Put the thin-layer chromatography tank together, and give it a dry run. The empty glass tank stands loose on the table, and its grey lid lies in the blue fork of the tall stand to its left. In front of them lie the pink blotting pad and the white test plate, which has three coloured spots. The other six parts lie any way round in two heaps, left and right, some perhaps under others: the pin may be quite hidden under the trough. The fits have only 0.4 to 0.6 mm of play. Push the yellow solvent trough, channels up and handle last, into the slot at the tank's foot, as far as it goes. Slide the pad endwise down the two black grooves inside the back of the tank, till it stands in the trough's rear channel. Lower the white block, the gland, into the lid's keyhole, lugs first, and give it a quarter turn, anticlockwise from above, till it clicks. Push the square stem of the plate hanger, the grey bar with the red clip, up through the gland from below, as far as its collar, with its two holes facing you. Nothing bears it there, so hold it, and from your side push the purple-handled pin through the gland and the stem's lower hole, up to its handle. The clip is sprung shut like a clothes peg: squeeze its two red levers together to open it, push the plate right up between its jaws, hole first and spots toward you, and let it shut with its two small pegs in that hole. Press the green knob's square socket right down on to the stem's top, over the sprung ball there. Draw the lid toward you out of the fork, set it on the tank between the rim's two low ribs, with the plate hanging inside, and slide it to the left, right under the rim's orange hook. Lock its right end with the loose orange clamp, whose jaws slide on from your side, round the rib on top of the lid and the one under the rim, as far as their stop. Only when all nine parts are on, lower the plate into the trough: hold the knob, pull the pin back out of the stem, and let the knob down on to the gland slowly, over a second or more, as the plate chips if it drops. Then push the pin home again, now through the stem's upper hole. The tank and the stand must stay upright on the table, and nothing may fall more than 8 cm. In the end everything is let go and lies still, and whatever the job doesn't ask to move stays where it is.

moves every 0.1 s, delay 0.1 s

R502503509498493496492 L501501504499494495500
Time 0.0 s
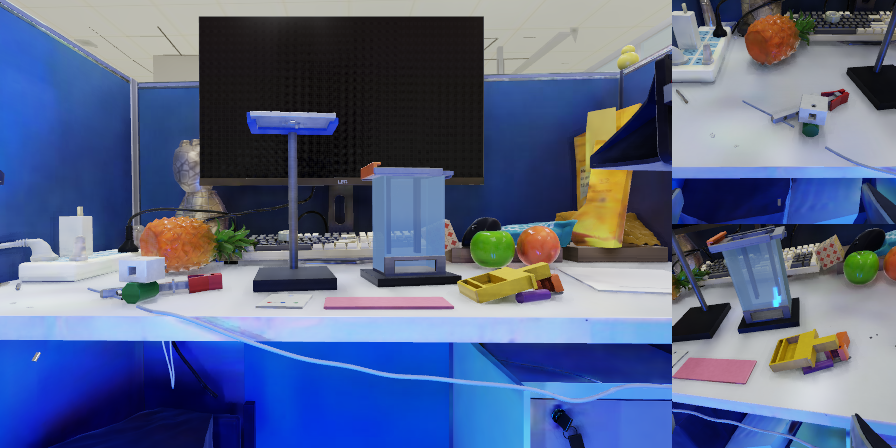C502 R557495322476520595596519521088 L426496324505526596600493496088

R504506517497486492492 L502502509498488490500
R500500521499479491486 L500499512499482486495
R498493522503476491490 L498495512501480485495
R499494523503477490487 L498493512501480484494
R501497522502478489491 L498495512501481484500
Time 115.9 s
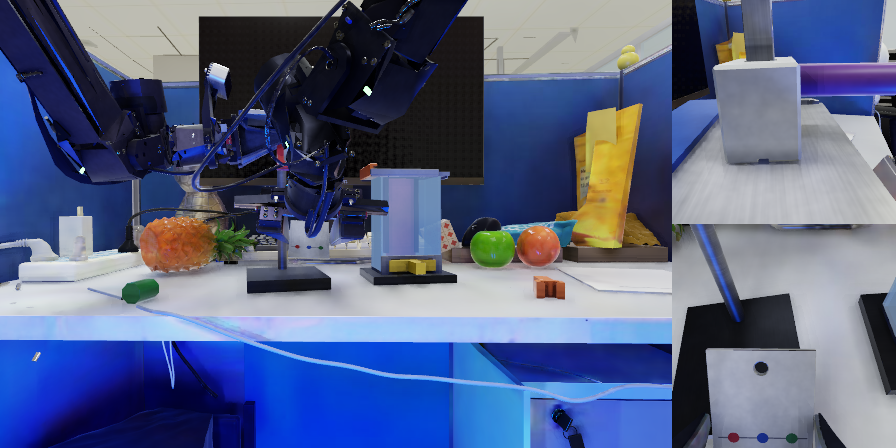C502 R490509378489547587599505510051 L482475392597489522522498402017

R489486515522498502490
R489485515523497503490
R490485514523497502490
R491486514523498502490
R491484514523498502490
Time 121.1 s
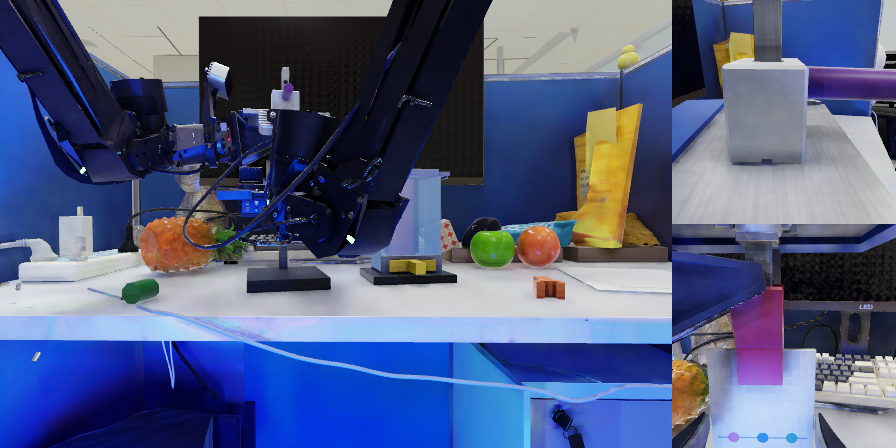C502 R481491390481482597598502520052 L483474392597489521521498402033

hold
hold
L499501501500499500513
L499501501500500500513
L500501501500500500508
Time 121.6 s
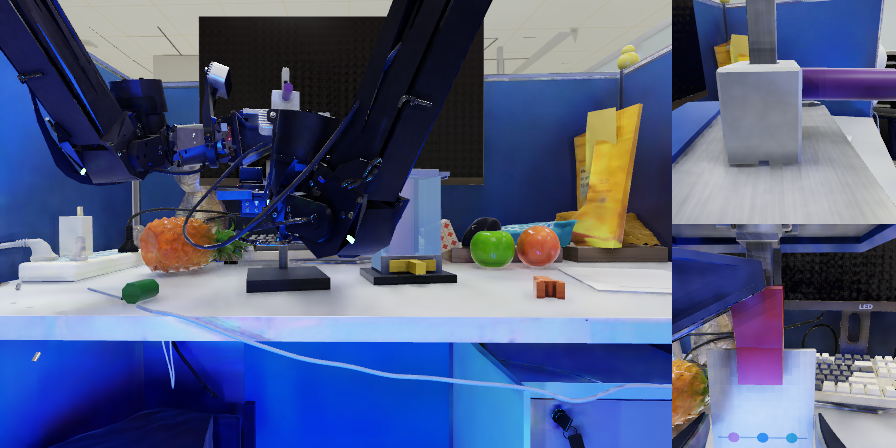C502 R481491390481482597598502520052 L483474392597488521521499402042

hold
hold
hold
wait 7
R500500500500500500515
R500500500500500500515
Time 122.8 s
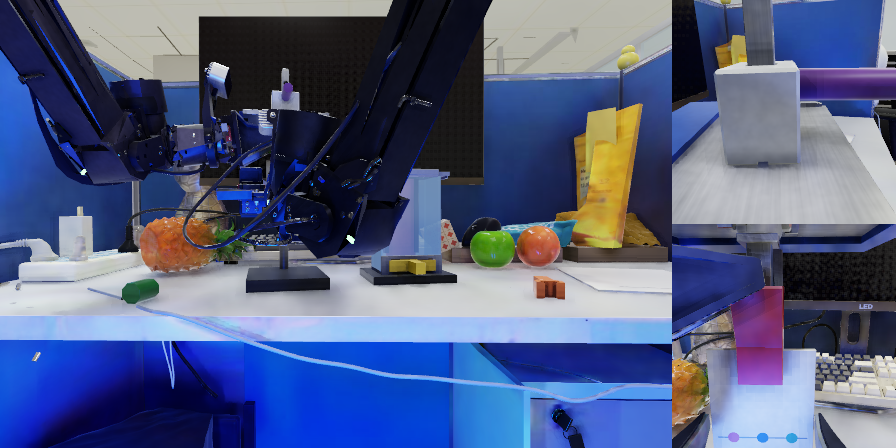C502 R481491390481482597598502520055 L482474392597488521521499402046

R500499500500500500511
hold
hold
hold
hold
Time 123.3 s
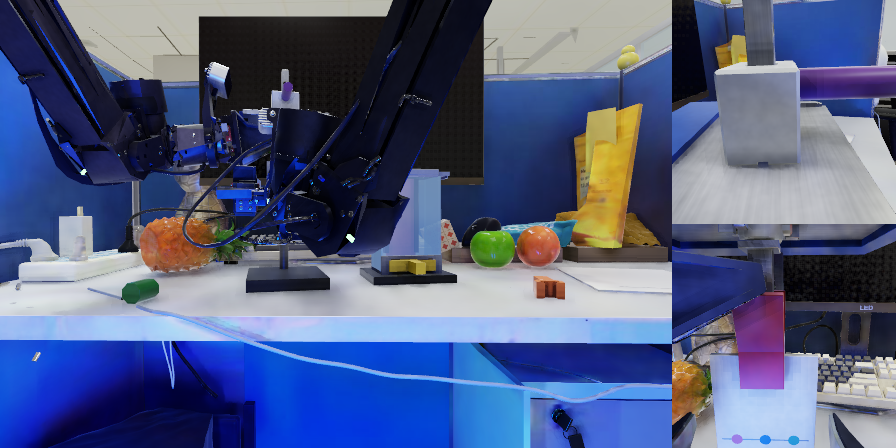C502 R481491390481482596598502520066 L482474392597488521521499402046

L488503497
L477506495
R503504488 L469510491497499502500
R505507474 L467518488492498505500
R512496470501496500500 L477522488488496507500
R519485473501492501500 L486524488486494509500
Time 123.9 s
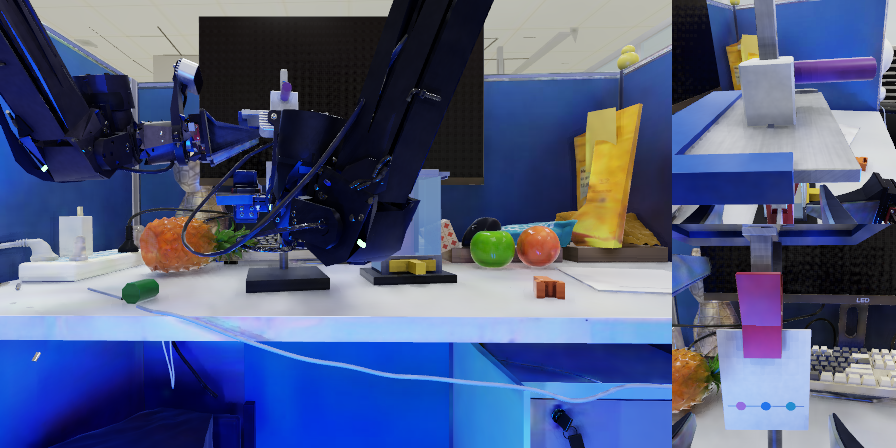C502 R483493382478484596598500522066 L470475389596492527527500404046

R522479479502490502500 L492524490486494508500
R522479482502489502500 L491524491487493508500
R522480482501487501500 L491525490486493508500
R523477482501486501500 L490525490486493508500
R515485488501490501500 L493521491489496505500
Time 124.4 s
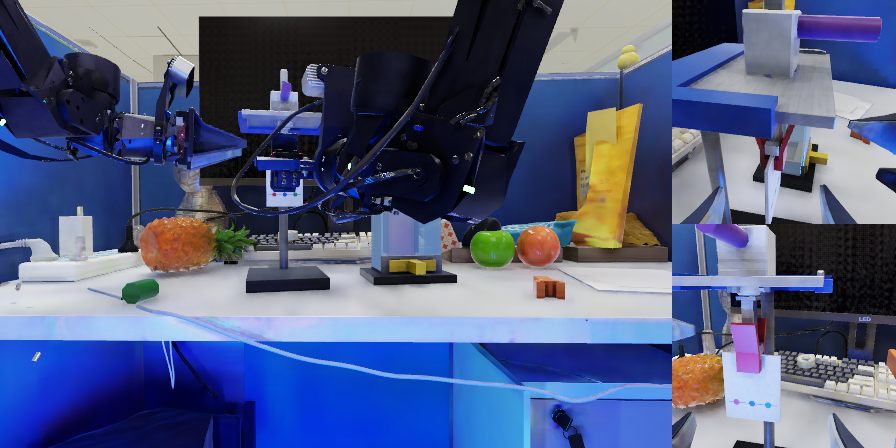C502 R495482373462481591592501539066 L467480386591508540540492409046

R513487489500489501500 L493522490488496505500
R517484486499487500500 L492523488487494506500
R522477486500486501500 L490523487486493507500
R521478488500484500500 L490525486485493508500
R519480489499482499500 L489526484484492508500
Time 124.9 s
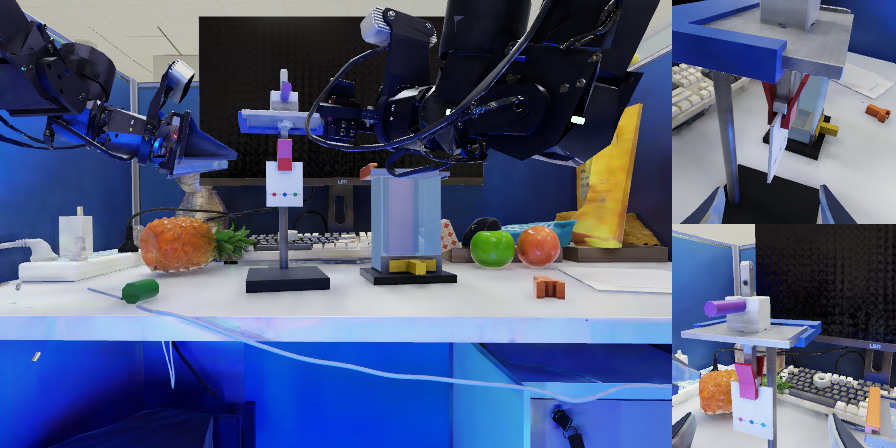C502 R504472368448479583585501553066 L464484384586521547550487415046

R515483491499485500500 L491524485486493507500
R514482493498484500500 L491525485485493507500
R516480495498482499500 L490527483484492508500
R513482497498485499500 L492524484486493506500
R512481498498485500500 L491525483486493506500
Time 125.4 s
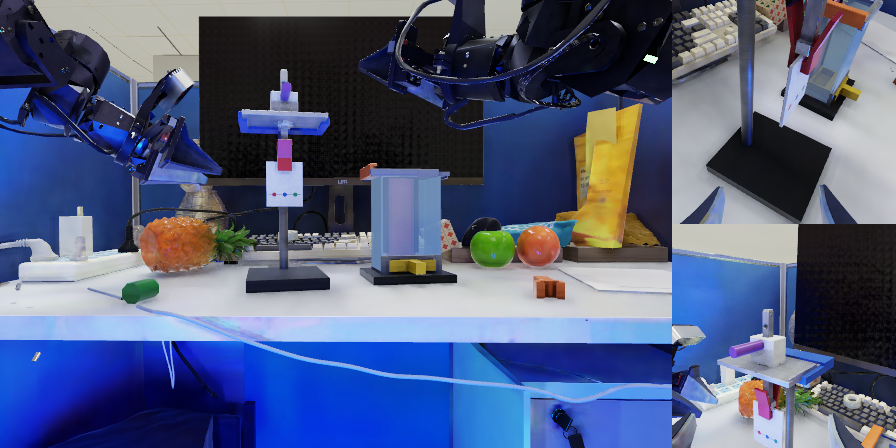C502 R515458365428478565567499574066 L458490379573541555566483427046

R513478500498482500500 L490526482484492508500
R513481501499486500500 L493523483485493506500
R504494499498492500500 L492525482485492507500
R499504500497497500500 L489527480483490508500
R499504502 L487530478481488509500
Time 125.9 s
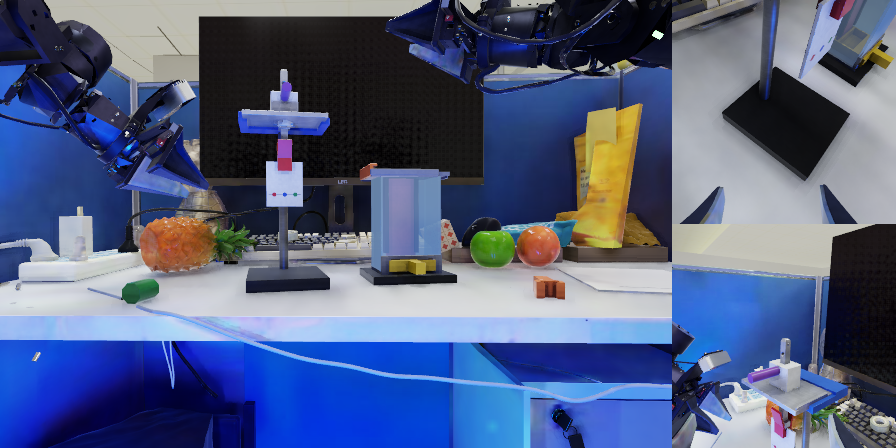C502 R519451365418477552554499584066 L454495376559556558576484438046

R500503503 L487531477480488509500
R500503503 L487531477480487510500
R500503503 L486531477481487510500
R500503502 L486528477482487510500
R500502502 L485528477481487510500
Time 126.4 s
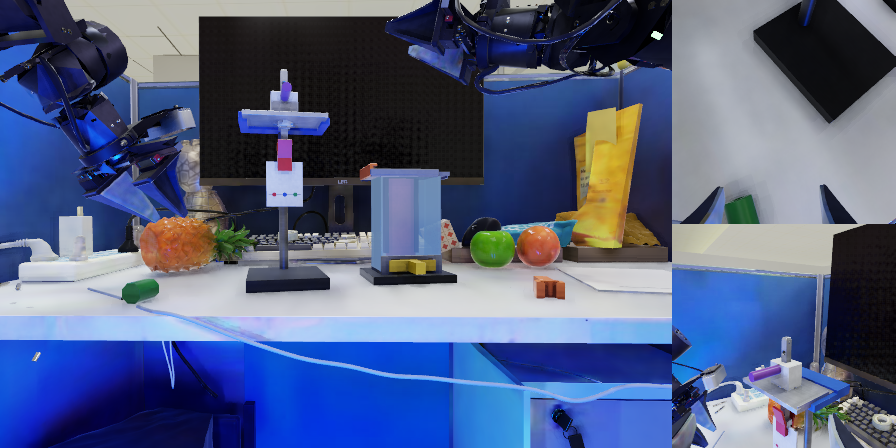C502 R519451365417478552553500585066 L448504369536576554590488457046

L491521481486491505500
L491522481486492505500
L492523481486491505500
L492524480486491506500
L494520483488494503500
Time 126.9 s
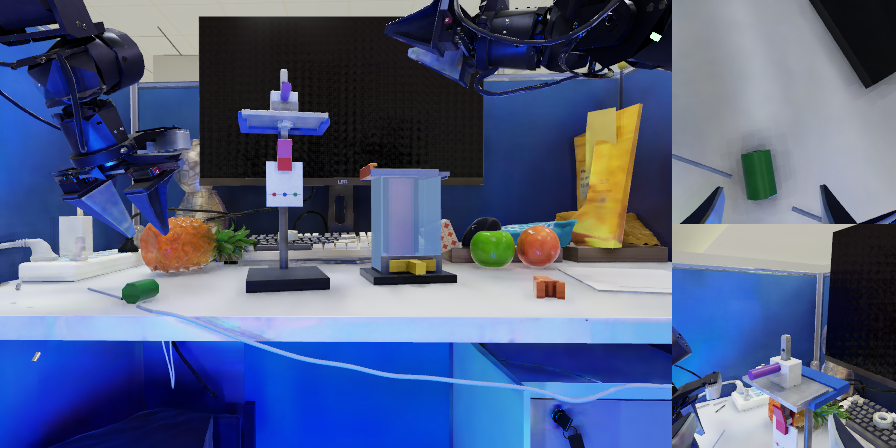C502 R519451365417478552553500585066 L444508365519586547596494472046

L495518485489495502500
L495517485490495502500
L494518483489495503500
L494518483489495503500
L495518483489494503500
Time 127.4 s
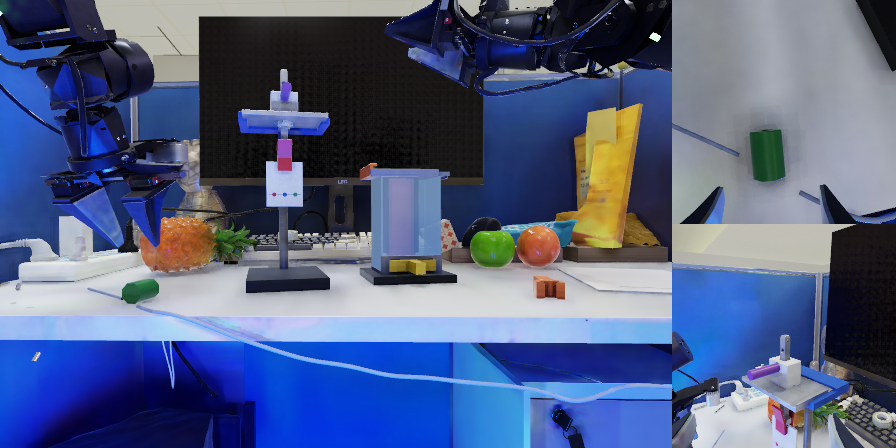C502 R519451366418478552553500584066 L441511363510591541598498479046

L495518484490494503500
L496515485491496501500
L497513487492498500500
L499512488493499499500
L499512488493499499500
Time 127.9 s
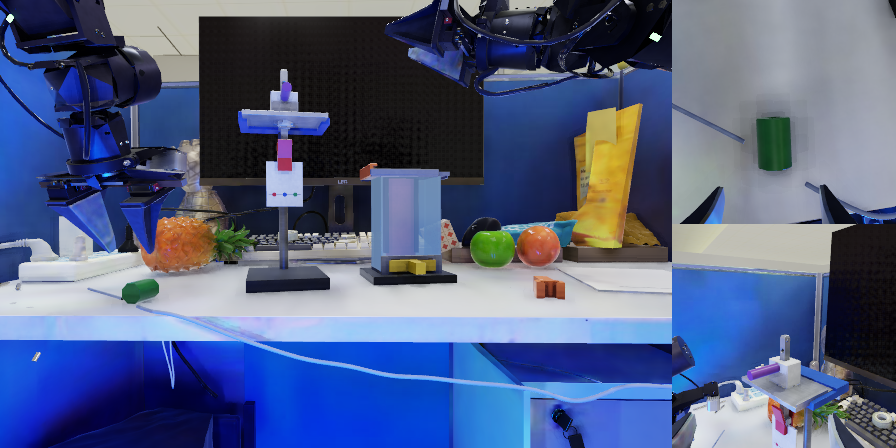C502 R519451366418478552553500584066 L440512362506592538599501483046

L499512487493499499500
L499513487493499499500
L500510490495499499500
L500506494497499499500
L500503497
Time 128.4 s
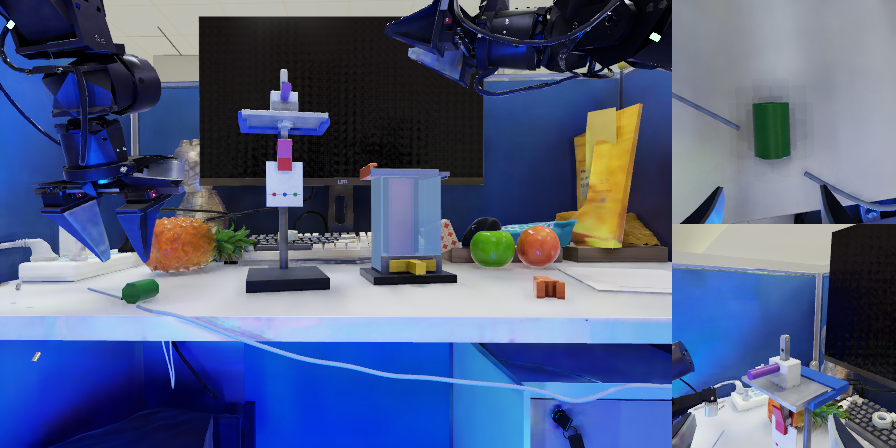C502 R519451366418478552554500584066 L440515359506594534599500484046

L500502498
hold
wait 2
L500509506
L501518512
L501520516501501501500
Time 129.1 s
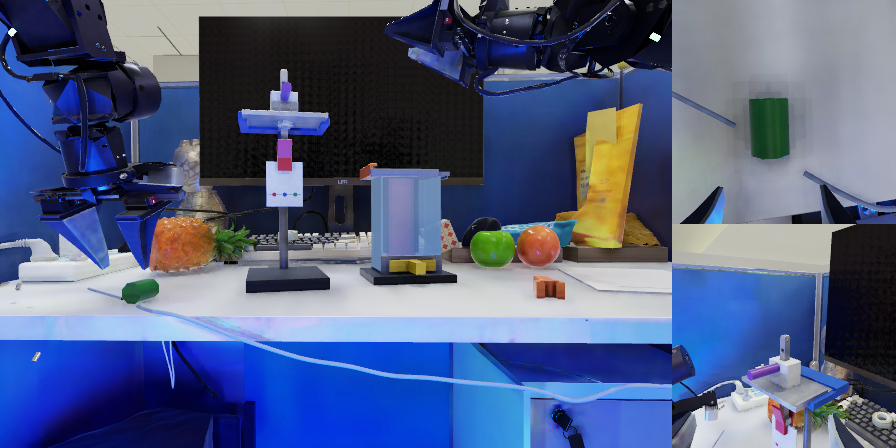C502 R519451366418478552553500584066 L440520359506595531599499485046

L502515517
L502510516
L502508513
L501504510
L500502507
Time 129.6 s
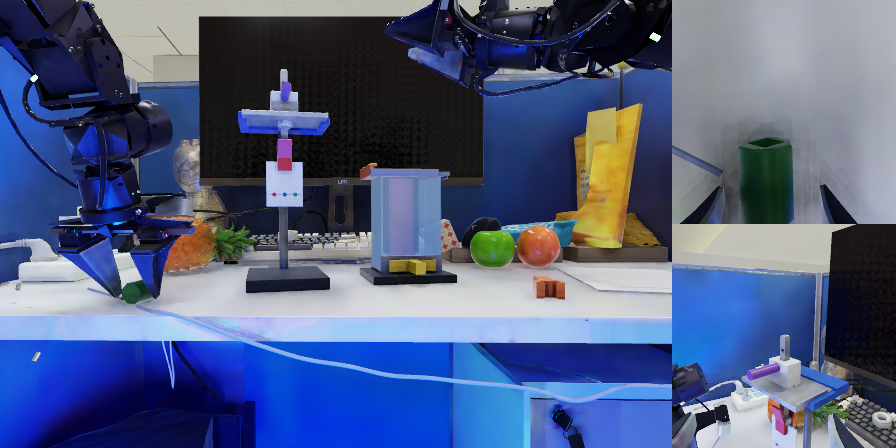C502 R519451366418478552554500584066 L441526364506595531599499485046

L500499506
L500498504
L500498504501500500467
L500498504501500500467
L500498503501500500480
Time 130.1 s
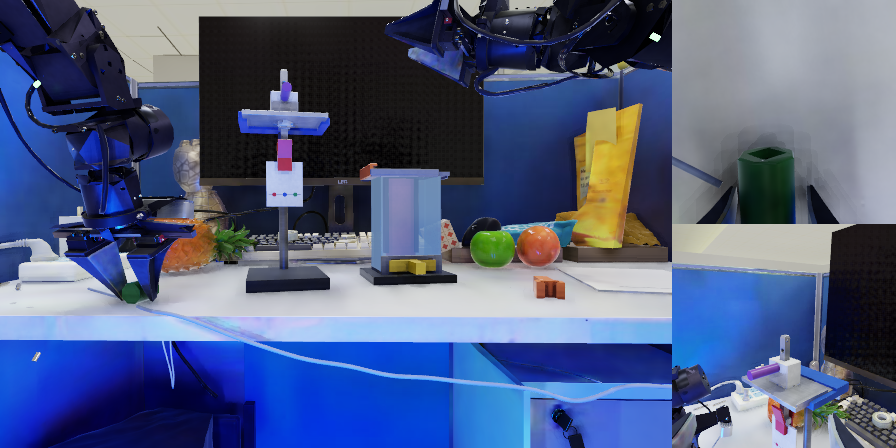C502 R519451366418478552554500584066 L441526365506595532599499485024

L500498502501500500491
L500498502501500500490
L500499502501500500490
hold
hold
L500495500
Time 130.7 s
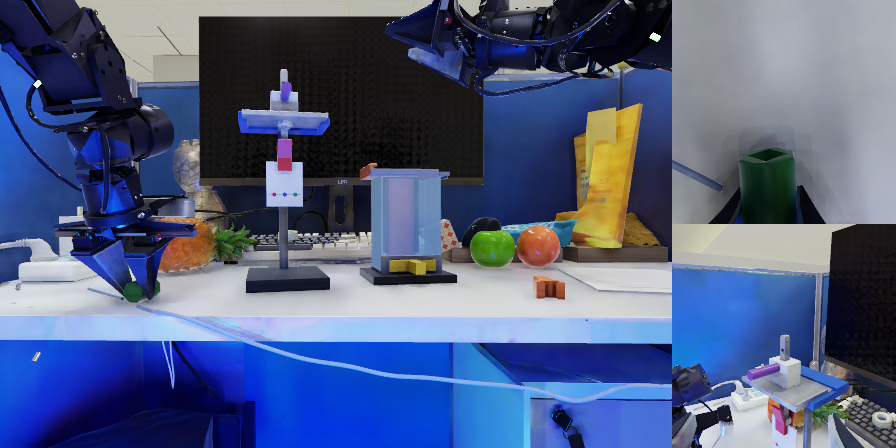C502 R519451366418478552554500584066 L441526365506594533599499485024

L500491500
L500485499
L500481498
L500488497
L500495497
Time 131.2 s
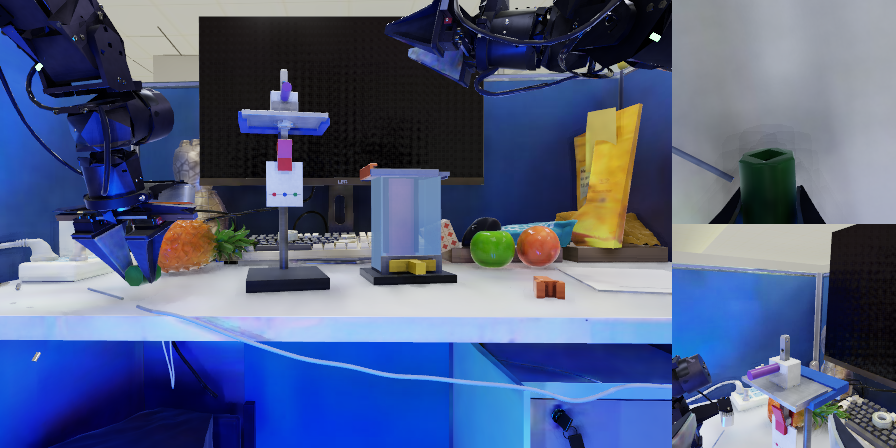C502 R519451366418478552554500584066 L441520366506594534599499485024

L500500497
L500500498
hold
hold
hold
hold
